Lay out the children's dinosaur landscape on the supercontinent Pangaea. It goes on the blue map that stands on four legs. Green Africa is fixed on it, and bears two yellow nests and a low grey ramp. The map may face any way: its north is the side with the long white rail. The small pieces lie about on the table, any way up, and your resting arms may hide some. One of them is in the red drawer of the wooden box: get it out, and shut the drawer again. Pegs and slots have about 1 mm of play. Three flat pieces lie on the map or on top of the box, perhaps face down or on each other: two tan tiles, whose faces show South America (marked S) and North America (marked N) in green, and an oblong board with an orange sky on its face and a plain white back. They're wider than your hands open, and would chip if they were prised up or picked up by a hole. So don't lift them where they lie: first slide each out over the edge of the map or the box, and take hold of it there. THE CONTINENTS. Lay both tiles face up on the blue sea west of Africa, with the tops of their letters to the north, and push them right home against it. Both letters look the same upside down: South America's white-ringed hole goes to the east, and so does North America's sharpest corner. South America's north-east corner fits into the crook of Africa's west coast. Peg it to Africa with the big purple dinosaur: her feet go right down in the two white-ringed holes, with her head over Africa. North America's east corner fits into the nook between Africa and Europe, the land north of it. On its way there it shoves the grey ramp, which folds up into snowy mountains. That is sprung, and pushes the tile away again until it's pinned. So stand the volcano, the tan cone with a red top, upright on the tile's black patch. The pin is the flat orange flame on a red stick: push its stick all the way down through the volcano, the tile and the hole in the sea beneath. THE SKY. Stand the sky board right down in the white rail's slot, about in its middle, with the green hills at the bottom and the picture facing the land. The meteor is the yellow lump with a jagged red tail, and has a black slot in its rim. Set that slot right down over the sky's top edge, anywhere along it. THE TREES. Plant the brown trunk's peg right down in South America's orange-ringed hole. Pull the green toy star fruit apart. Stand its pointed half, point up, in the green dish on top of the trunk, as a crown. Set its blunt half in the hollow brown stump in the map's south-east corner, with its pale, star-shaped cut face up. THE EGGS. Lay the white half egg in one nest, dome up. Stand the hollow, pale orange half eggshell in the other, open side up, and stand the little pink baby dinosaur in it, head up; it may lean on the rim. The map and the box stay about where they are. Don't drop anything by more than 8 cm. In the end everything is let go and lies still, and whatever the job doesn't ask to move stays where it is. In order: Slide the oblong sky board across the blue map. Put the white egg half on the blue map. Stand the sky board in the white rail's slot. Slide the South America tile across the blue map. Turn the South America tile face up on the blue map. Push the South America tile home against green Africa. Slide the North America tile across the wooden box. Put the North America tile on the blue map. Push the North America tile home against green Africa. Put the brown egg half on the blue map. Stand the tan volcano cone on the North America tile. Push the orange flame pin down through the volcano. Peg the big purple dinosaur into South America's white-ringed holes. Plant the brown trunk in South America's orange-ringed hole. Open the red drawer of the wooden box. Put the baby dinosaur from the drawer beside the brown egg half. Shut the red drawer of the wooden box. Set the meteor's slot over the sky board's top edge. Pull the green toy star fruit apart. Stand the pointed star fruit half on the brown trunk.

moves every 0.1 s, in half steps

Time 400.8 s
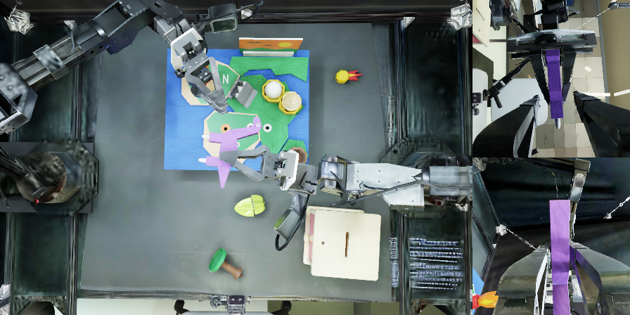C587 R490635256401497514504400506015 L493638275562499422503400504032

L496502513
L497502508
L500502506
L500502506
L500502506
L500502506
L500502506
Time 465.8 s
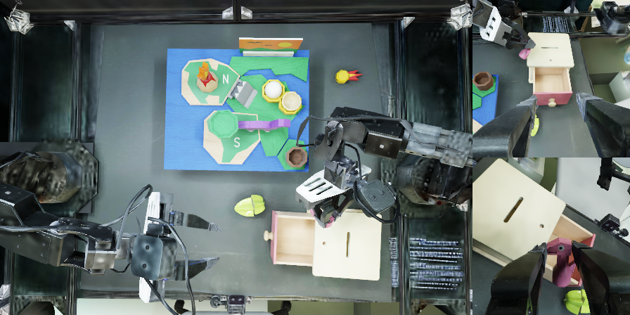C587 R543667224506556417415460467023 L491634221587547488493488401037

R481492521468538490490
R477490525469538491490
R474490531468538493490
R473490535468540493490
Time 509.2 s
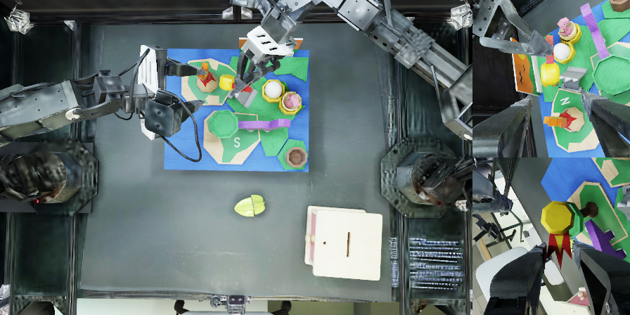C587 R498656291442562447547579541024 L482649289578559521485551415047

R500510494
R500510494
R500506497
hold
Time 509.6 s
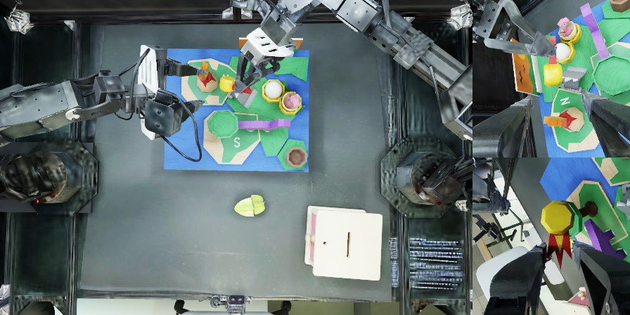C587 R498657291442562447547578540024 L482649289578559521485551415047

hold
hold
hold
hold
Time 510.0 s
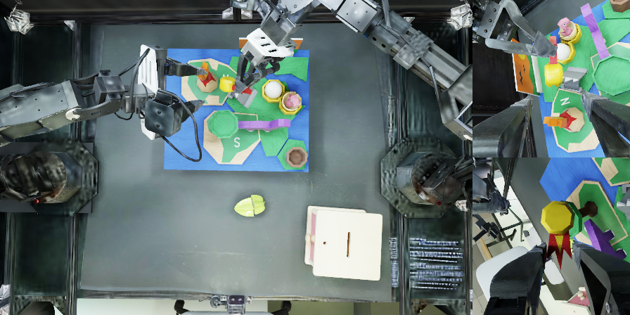C587 R498657291442562447547579540024 L482649289578559521485551415047

L520514506500502500500
L535526510499504501500
L535524510
L530518510500504500500
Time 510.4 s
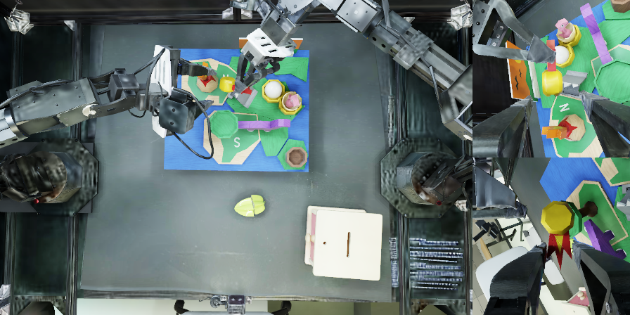C587 R498657291442562447547579540024 L487654290577560519483550415047

L528516512
L525514512
L518508510
L514508509
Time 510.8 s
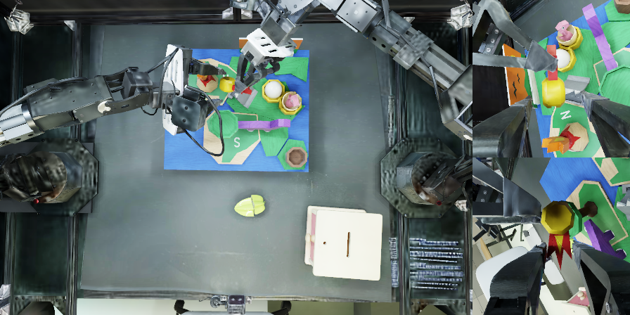C587 R498657291442562447547579540024 L491657292578560519482549415047

L514504506
L514506506
L515504504
L515506504
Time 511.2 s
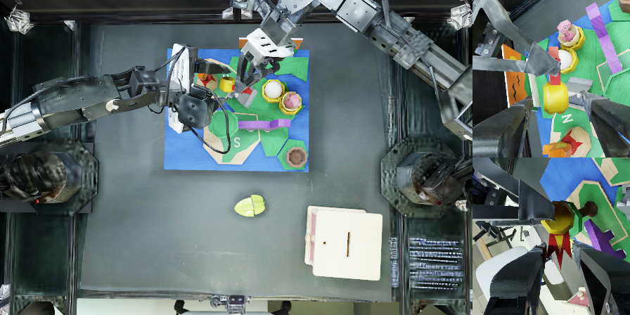C587 R498658291442562447547579540024 L493658293578560519483549415047

L513502502
L508498500
L504496499
L501494499
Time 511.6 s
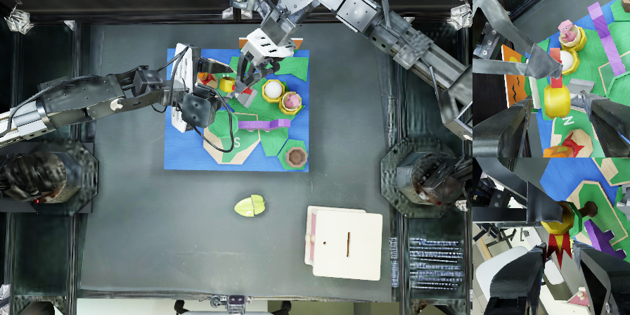C587 R498658291442562447547579540024 L494659293578560519483549415047

L501496499
L501496499501502499462
L501496499501502499462
L501496499500502500475
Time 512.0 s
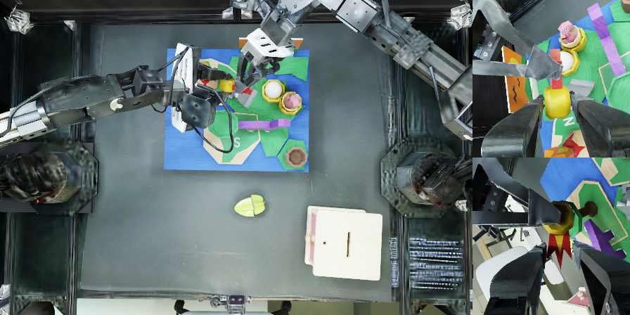C587 R498658291442562447547579540024 L494659293578560519483550415023

L500496500500502500487
L500498500500502500487
L501498499500500500487
hold
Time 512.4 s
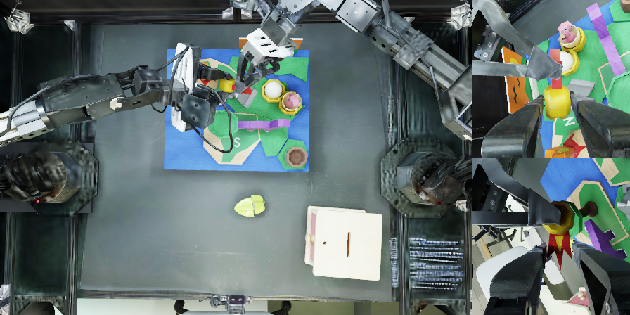C587 R498657290442562446547579540024 L494659293578560519482550415023

hold
hold
hold
hold
R500500500500500500518
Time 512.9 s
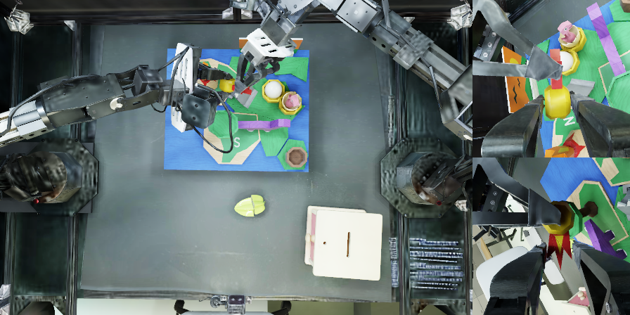C587 R498657290442562446547579540025 L494659293578560519482550415023

R500502500500500500518
R500500500500500500514
hold
L497504503
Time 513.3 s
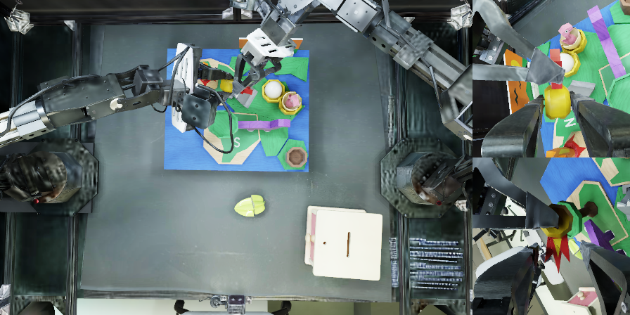C587 R498657291442562447547579540040 L495658293578560519482550415023

L497504503
L496504501
R508490509 L497504500
R518480516 L497504500
R525470526 L497504500
R531460537 L497504500
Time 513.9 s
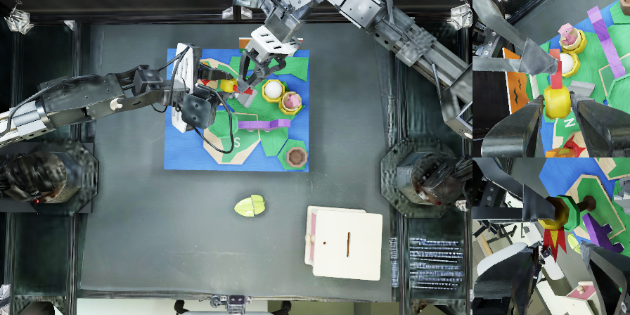C587 R501656292444562445547579540040 L495658293578560519482550415023

R535448544
R540442544504502504500
R528454531504502504500
R514470517504502504500
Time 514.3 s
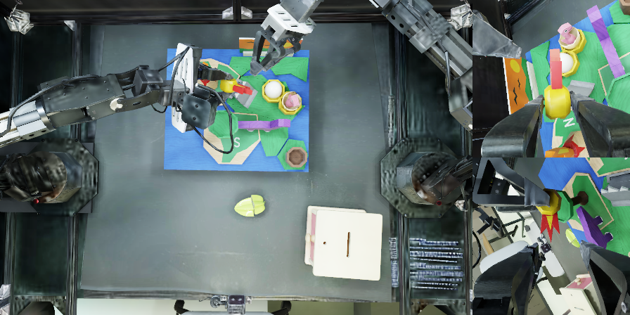C587 R507651298444561445548579539040 L494659293578560519482550415023

R504476507504502504500
R501478504504502504500
R500478503
R500480503
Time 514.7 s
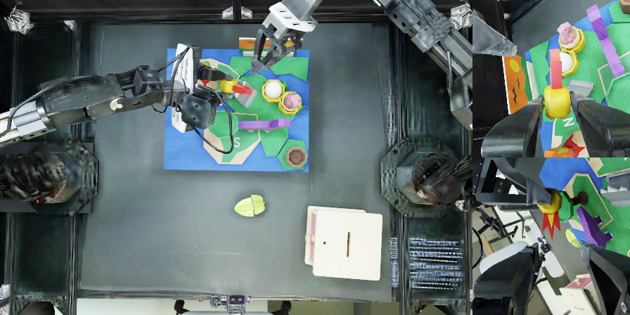C587 R507650298443561445547579540040 L494659293578560519482550415023

R500484503
R500490503
R500494503
hold
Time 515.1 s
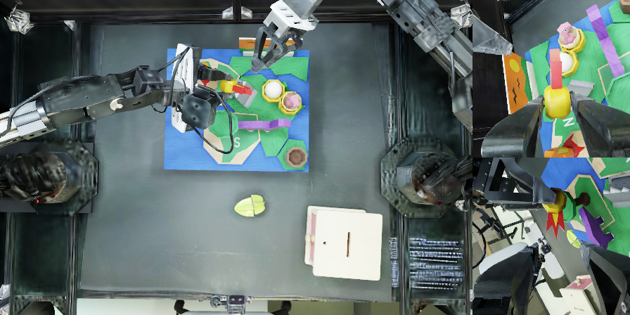C587 R507649298442561446546579540040 L494659293578560519482550415023

hold
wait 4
R507490490
R516478482504500501500
R524472471504500501500
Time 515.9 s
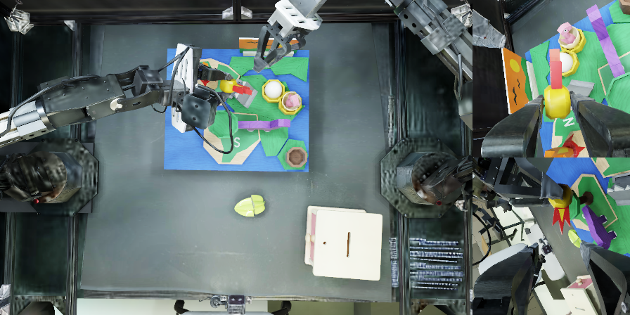C587 R508645297441561448545579542040 L494659293578560519482550415023

R530474465503498503500
R533476459501498501500 L513498513493498498490
R537474455503498503500 L524498527484494498490
R542472451503500503500 L543496550475488497490
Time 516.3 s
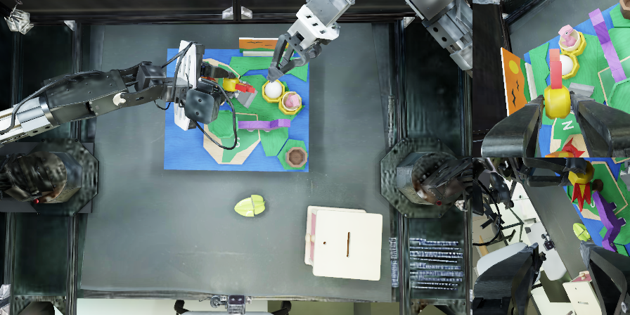C587 R513638291439561449543579544040 L496659293578560517483546413023

R545476448504500501500 L553494563468486495490
R543480450504498501500 L557492570465488492490
R542484451501498501500 L557492573465488490490
R529498466 L542490551475492491490
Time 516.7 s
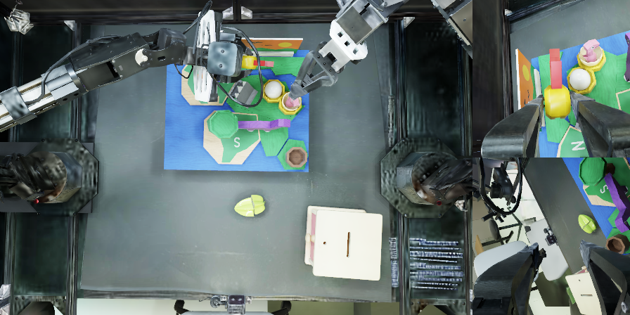C587 R521630282437561452539578548040 L505659305579560510492527404023

R530502465500500500500 L540488553475494488490
R534502461500500500500 L547488557472496485490
R526504469 L536490551478496488490
R522508473499498499500 L529494553482496487490
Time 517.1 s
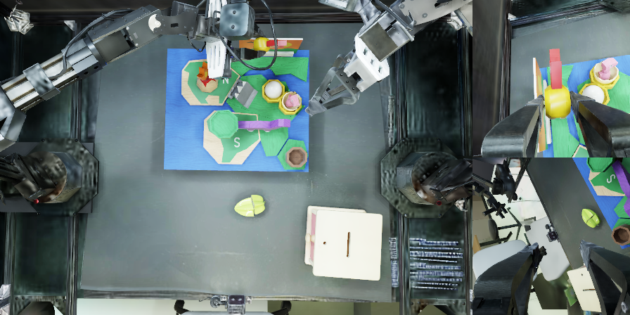C587 R527627275435561454538578550040 L511658314582557504496512401023

R520514478499500496500 L529494547483500486490
R520514478500500497500 L531500546480500486490
R514516483 L521496538486498489490
R510520487 L514502526492498491490
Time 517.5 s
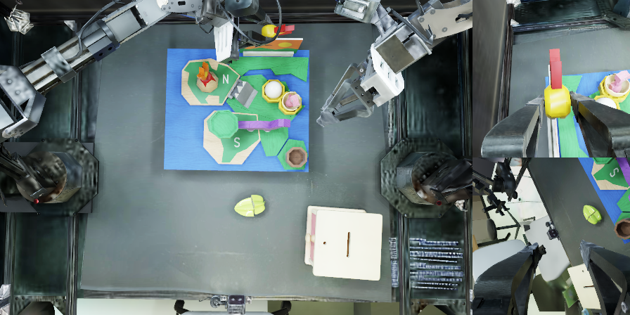C587 R530625271434560456536578552040 L515660320585552499498503400023

R507520490496498496500 L510506513497500494490
R507520490496498496500 L506510509
R506520492496498496500 L504510510
R504520493496498496500 L501512510
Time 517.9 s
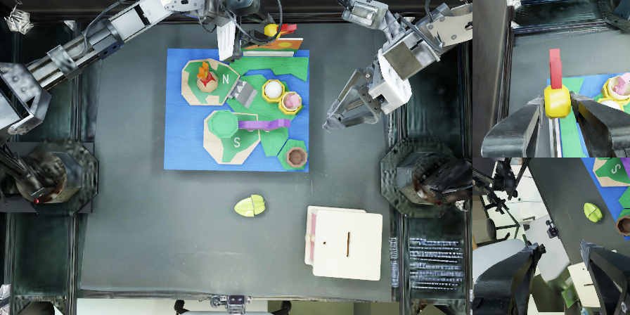C587 R532624269433560456536577552040 L516662321586550499497502400023

R504522493496498496500 L500516508497500497490
R504522493496498496500 L498518507
R501522496494498494500 L498518507
R499522499494498494500 L500510506
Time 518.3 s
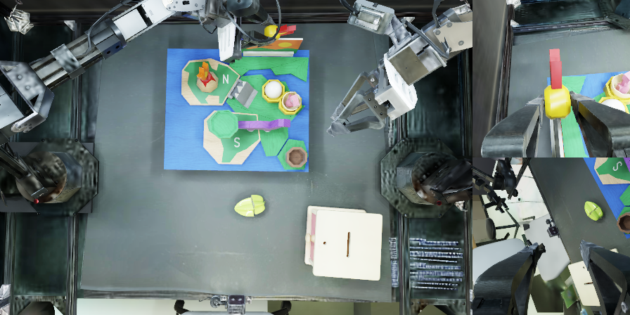C587 R533624268433560456535577553040 L517664321587550498497501400023

R496524501494500494500 L499504504
R496524501494500494500 L499502504
R496524504494500494500 L499502504
R494526506494498494500 L499502504
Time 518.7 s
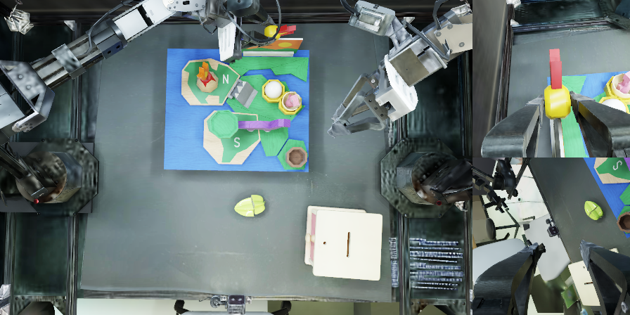C587 R534625268433560456536577552040 L517665322587550498497501400023

R494520506494498494500 L499502504
R497514503
R499508501
hold
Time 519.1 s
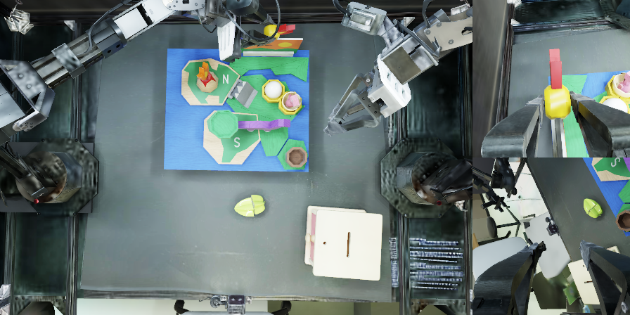C587 R533627268435561455537578551040 L516665322587549498498501400023

hold
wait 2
L500502497501500499490
L503506492503500497490
L502506493
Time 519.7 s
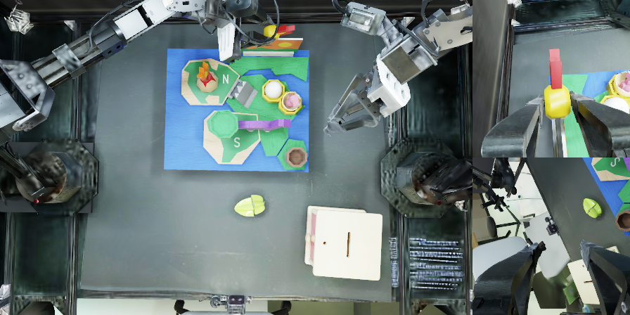C587 R533627268435561455537578551040 L516666322587549499498502400023

L502500493
L500496494
L500496492
L499496493
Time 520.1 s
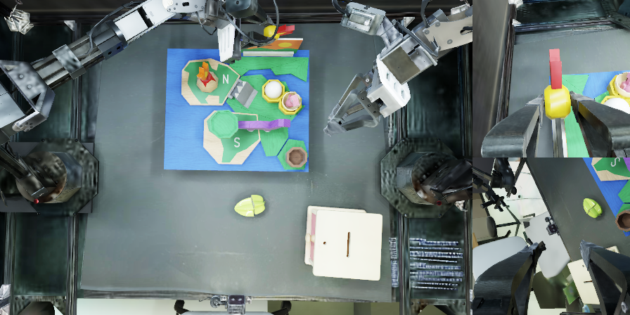C587 R533627268435561454537578551040 L516666322587548499498502400023

L500496494
L501496496
L501496496
hold
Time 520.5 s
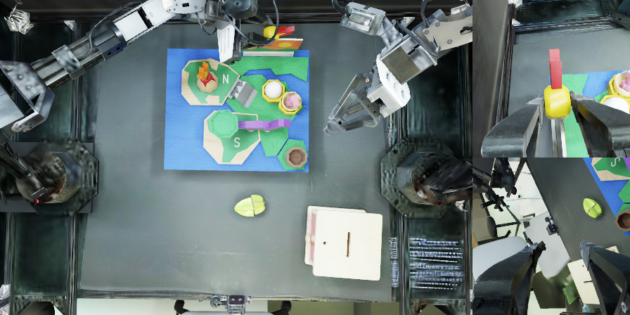C587 R533627268435561454537578551040 L516666322587549499498502400023

hold
L500498497
hold
L499496501
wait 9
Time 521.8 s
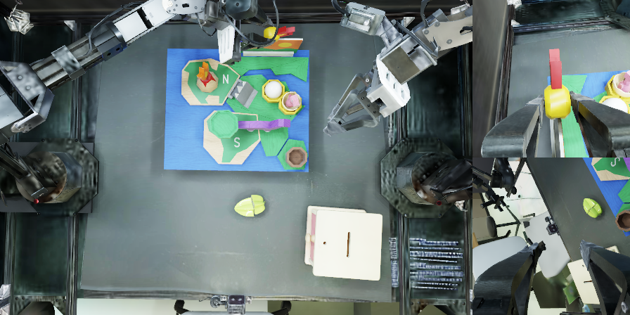C587 R533627268435561454537578551040 L516666321587549499498502400023

hold
L500502500
L500504500
L500506500
L500506500
L501508501
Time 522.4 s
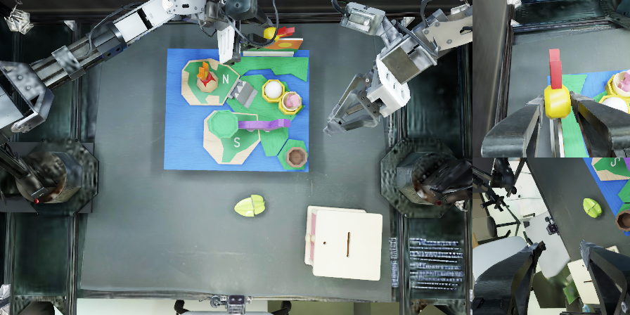C587 R533627268435561454537578551040 L516666321587548499498502400023

L501508501
L500510500
L500512500
L500514500
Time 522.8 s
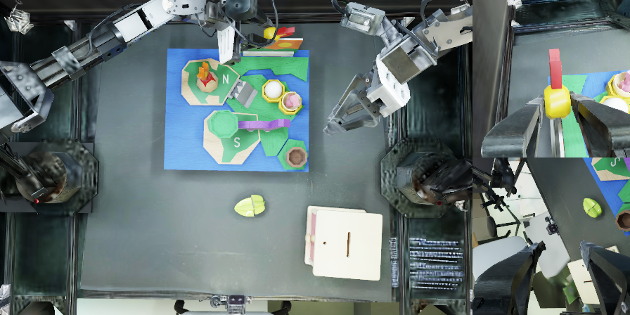C587 R533627268435561454537578551040 L516666321588548499498503400023

L500518500
L500522500
L500500500500500500490
hold
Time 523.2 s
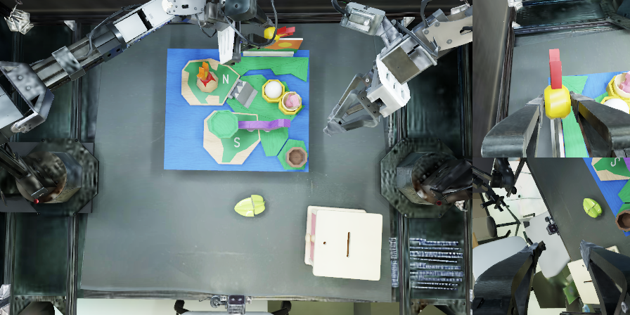C587 R533627268435561454537578551040 L517666321588547500498503400023

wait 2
L500498500
L500492500
L501494504
L503490506
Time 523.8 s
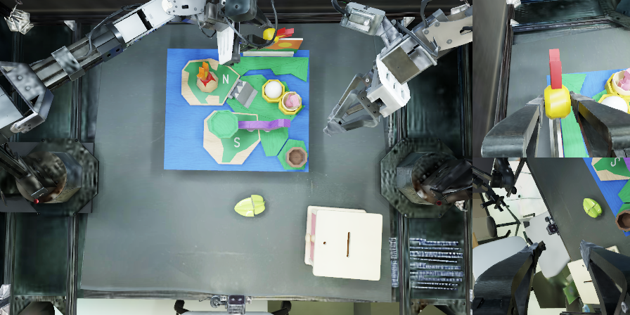C587 R533627268435561454537578551040 L516667321587548499497503400023

L504490507
L504492504
L503492506
L503494506
L503494506
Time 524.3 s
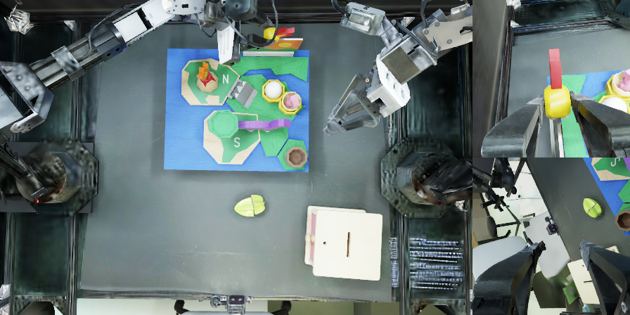C587 R533627268435561454537578551040 L516666321588548499497503400023

L503496506
hold
hold
hold
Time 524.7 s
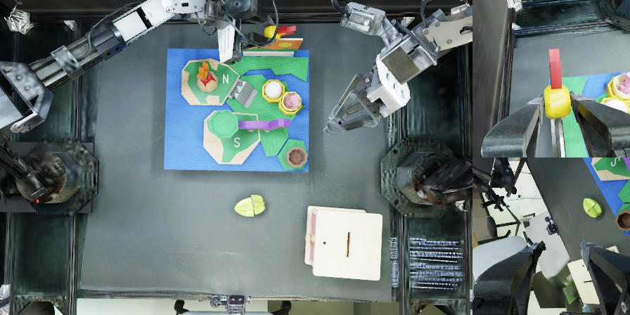C587 R533627268435561454537578551040 L517665321588547499497503400023

hold
L500504500
L500504500
hold
L500504500
L500504500
hold
L500504500
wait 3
L500502500
L500504500
L500506500
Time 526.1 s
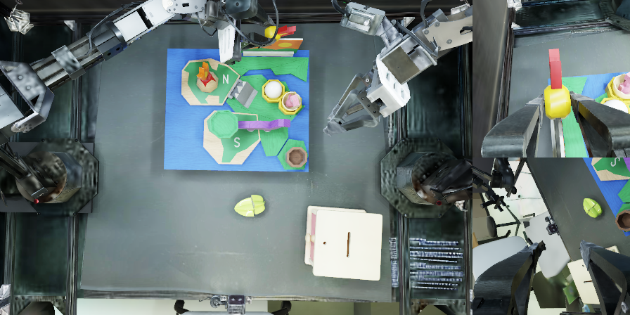C587 R533627268435561454537578551041 L517665321588547499497503400023

L500508500
L499508501
L497512500
L497512500
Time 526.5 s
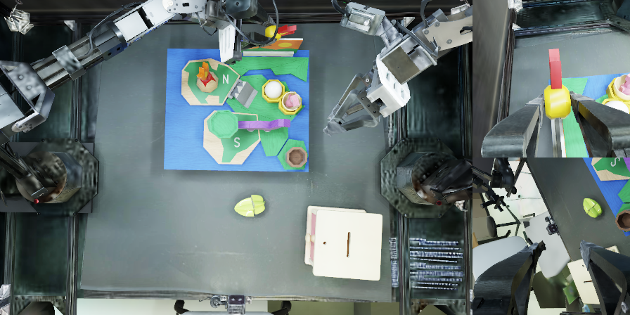C587 R533627268435561454537578551041 L517665322588547499498503400023

L497514500
L496520499
L496522499
L496524499
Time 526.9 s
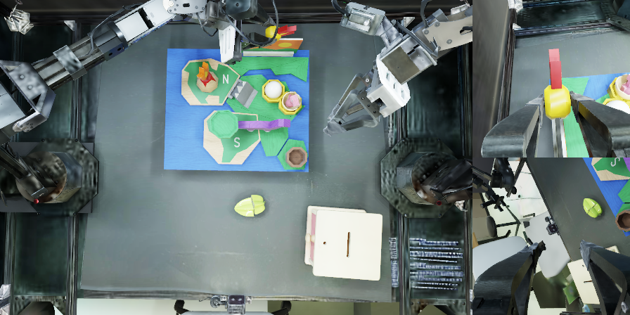C587 R533627268435561454537578551041 L517666322588547499498503400023

L496526499
L496528499
L496532496
L500500500500500500490
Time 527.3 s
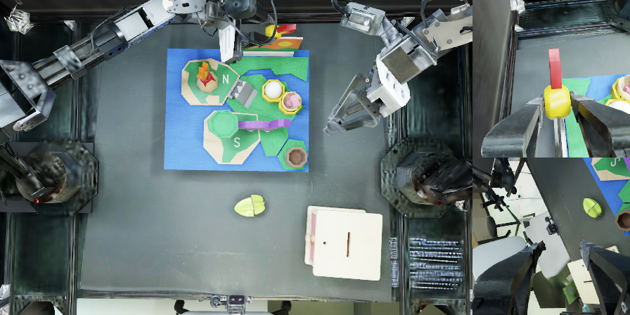C587 R533627268435561454537578551041 L517666323589545500498504400023

hold
hold
L501504499
L501504499
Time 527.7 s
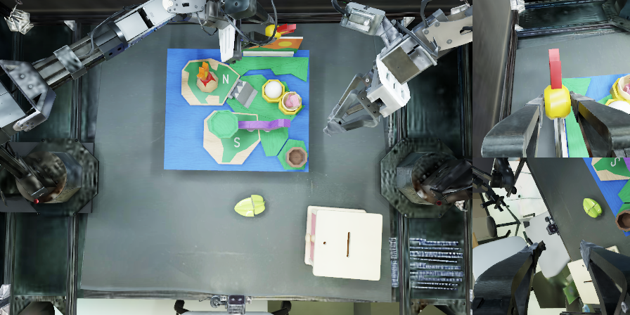C587 R533627268435561454537578551041 L517666323589546500498504400023

L499500493
L497498489500502503490
L497496486
L496494484501502504490
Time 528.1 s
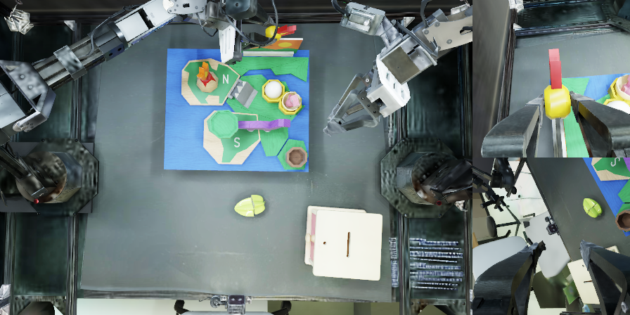C587 R533627268435561454537578551041 L517666322589546500498503400023

L497494489
L497494489
L497494491
L499494493
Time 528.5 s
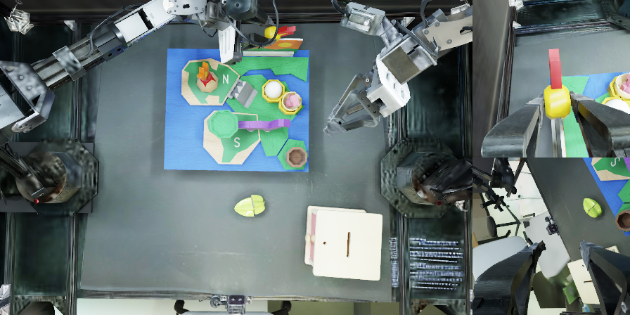C587 R533627268435561454537578551041 L517666322588547500498503400023

L499494493
L499494493
L499494493
L500494494
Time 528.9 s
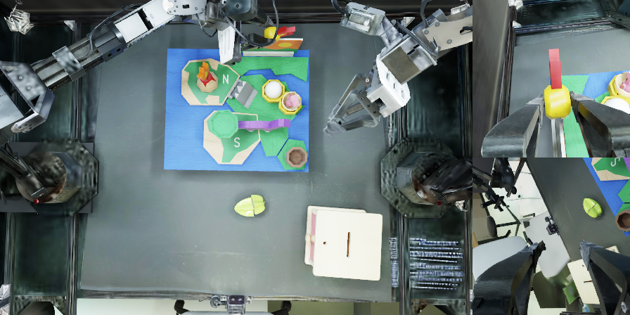C587 R533627268435561454537578551041 L517666322588548500498504400023

L500496494
L500496494
L500498497
hold
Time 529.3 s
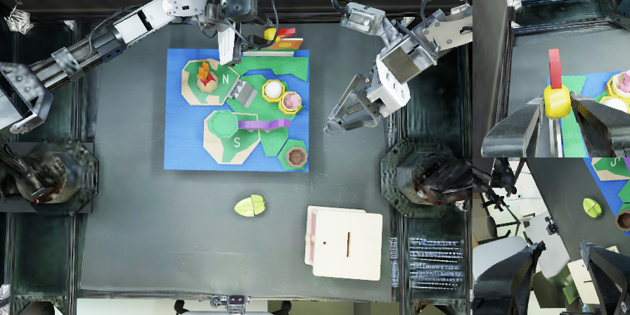C587 R533627268435561454537578551041 L517666321588548500498504400023

hold
hold
hold
hold
L499500504
L499500504
L499500504
hold
hold
hold
hold
hold
L499498504
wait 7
L500500500
L501502499
L501504499
L501506499
L500508500
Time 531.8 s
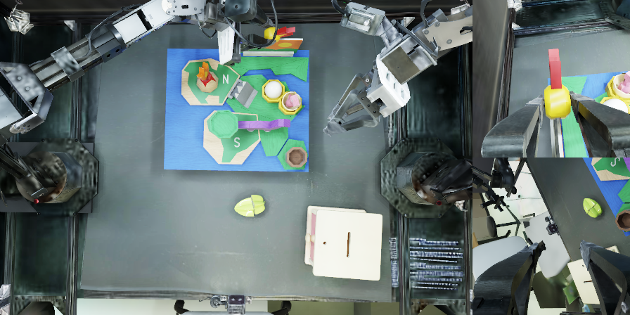C587 R533627268435561454537578551041 L517665321588547500497504400023

L500510500
L499514499
L499516499
L499520499
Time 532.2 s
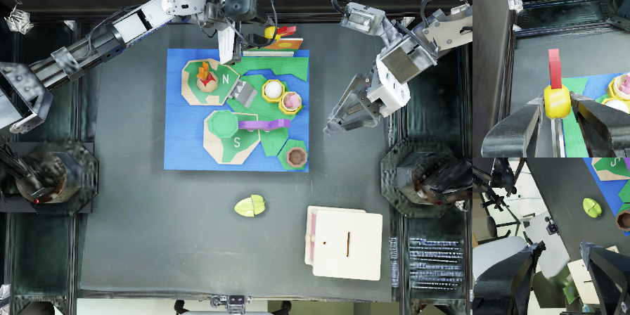C587 R533627268435561454537578551041 L517665321589546500497505400023

L497524497
L497530497
L497534497
L497536497
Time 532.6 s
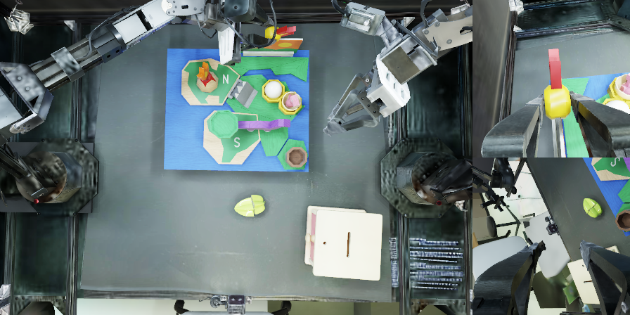C587 R533627268435561454537578551041 L517665321589546500497505400023

L497542497496500504490
L497544497496500504490
L496544499494500506490
L496542496494500506490
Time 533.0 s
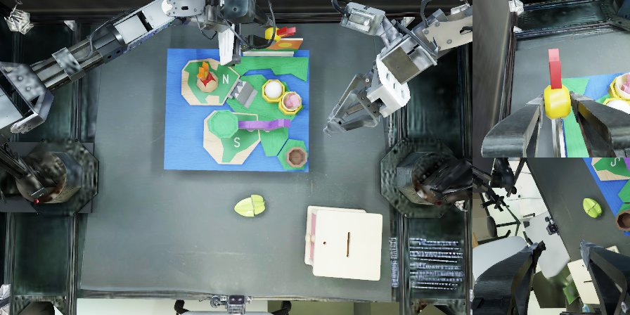C587 R533627268435561454537578551041 L517666321589545500497506400023

L497542497496500507490
L497540497496500507490
L496542496496500507490
L496542496496500507490
L496540496496500507490
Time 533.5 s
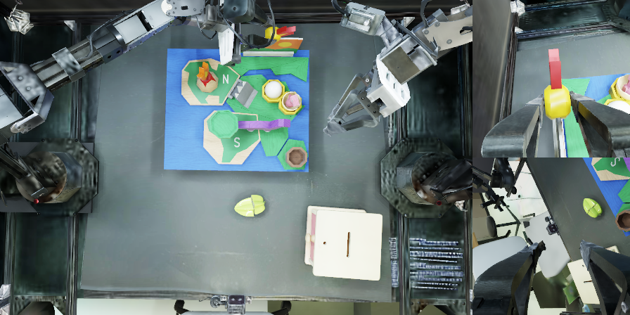C587 R533627268435561454537578551041 L517666322590544501498505400023

L500500500500500500490
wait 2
L500504500
L500498500
L499492499
L500492500
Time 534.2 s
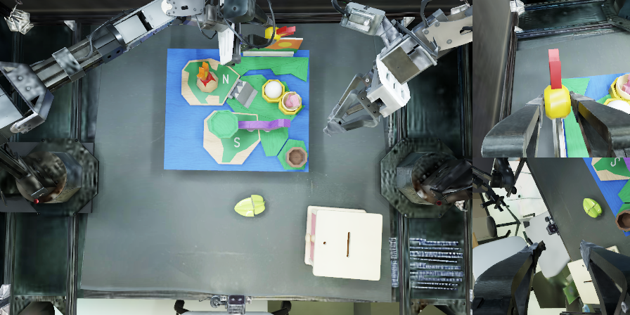C587 R533627268435561454537578551041 L517666322589545501498505400023

L500492500
L501492501
L501492501
L500492500
